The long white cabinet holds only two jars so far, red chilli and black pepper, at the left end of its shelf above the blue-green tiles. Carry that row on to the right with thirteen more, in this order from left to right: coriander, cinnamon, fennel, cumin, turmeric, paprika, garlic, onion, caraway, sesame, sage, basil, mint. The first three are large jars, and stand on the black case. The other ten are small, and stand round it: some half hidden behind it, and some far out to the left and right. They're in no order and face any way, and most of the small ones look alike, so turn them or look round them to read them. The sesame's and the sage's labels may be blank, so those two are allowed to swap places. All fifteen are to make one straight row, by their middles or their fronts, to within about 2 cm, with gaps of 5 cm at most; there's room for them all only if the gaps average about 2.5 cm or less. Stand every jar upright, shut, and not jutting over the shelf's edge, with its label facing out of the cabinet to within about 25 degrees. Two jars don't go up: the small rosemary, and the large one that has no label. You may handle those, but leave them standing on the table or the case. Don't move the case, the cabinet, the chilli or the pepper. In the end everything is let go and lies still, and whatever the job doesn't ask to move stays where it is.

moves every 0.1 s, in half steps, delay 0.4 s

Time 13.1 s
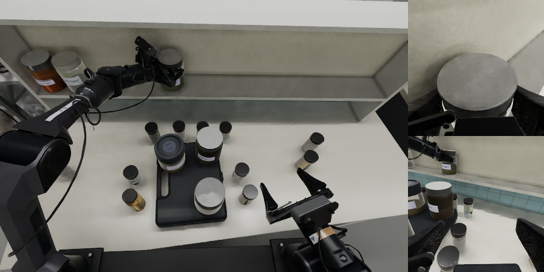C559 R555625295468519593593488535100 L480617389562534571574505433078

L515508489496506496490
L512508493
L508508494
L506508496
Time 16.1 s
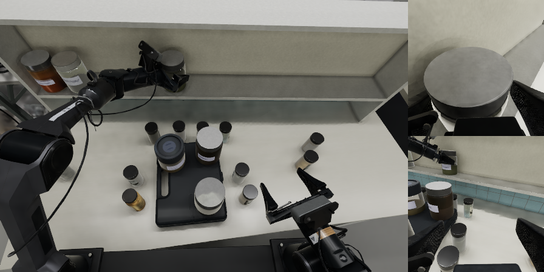C559 R555625295468519593593488535100 L483620387567534566570499429096

L445482439
L449486435498502498500
L453486434498500500500
L468490426492500504500
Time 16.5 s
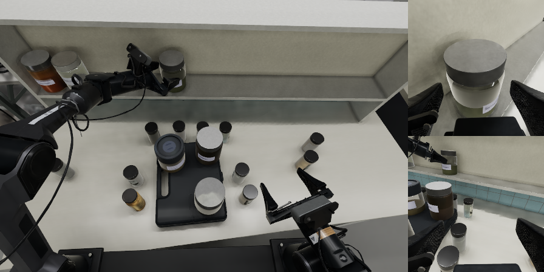C559 R555625295468519593593488535100 L474618381565535567571501430096

L480494421488500507500
L494498416481500513500
L502504416475498517500
L504508416475496519500
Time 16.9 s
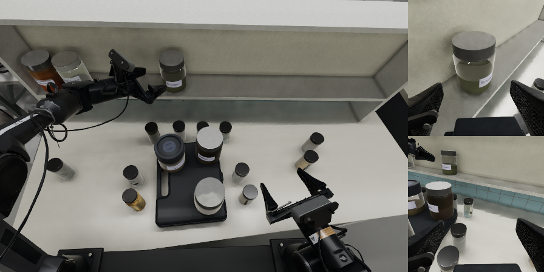C559 R555625295468519593593488535100 L466616371565537566571501430096

L506512416475494519500
L508514416475494517500
L508512416475494517500
L508512420479492517500
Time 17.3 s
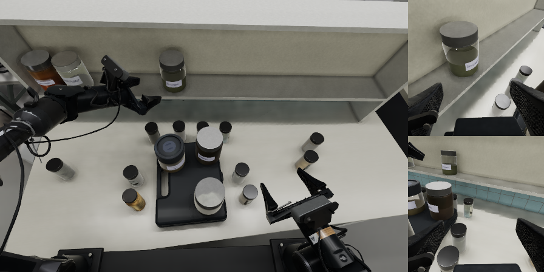C559 R555625295468519593593488535100 L464615357562548562571500429096

L510512420479492517500
L512514423481492517500
L510514424481492517500
L512518423481492517500
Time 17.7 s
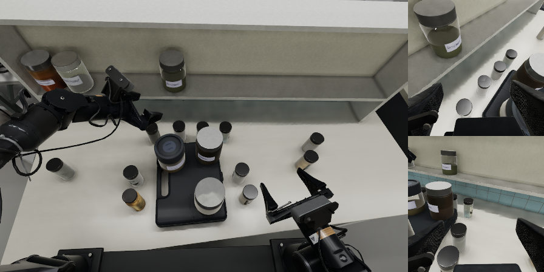C559 R555625295468519593593488535100 L466616345557560555571498429096

L512520421479492517500
L514520421479492517500
L512518425481492517500
L507514446487494511500
